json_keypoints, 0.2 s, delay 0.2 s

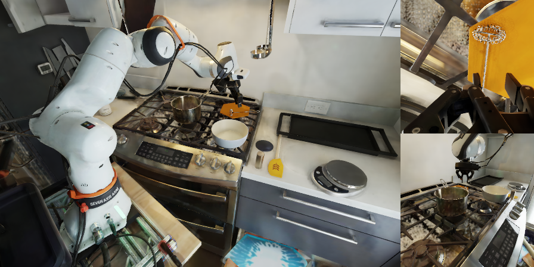R 806 14 123, 25 -16 -95, 55 84 0, 35. Camera -65 -522 661, 57 56 -60, 68 -73 -3
{"arm": {"points": [775.9, 34.1, 237.3, 791.3, -8.6, 122.9, 821.6, 37.6, 123.0]}}

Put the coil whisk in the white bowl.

{"arm": {"points": [786.4, 25.2, 194.0, 801.7, -17.5, 79.5, 831.8, 29.0, 79.6]}}
